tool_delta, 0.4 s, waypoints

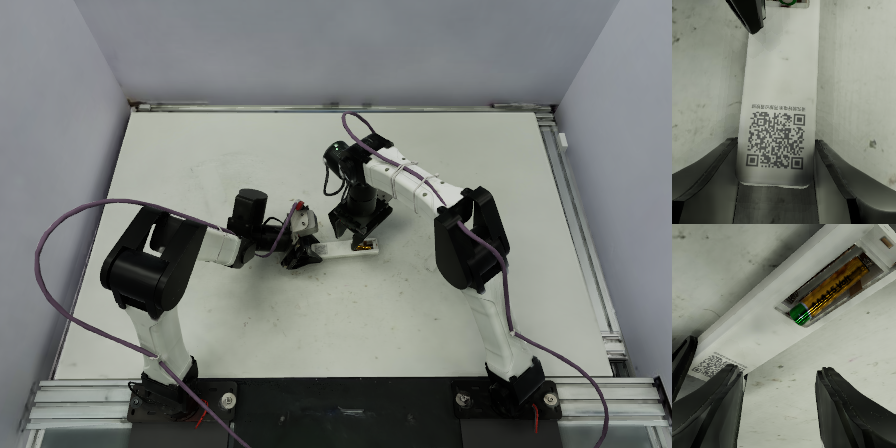R 23 884 486, 0 100 -1, 74 -1 -67, 34. L -49 924 476, 90 41 14, 16 -1 -99, 37. Camera 945, 0 86 51, 100 1 0

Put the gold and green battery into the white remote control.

R500500500500500500499 L503507498507500496463
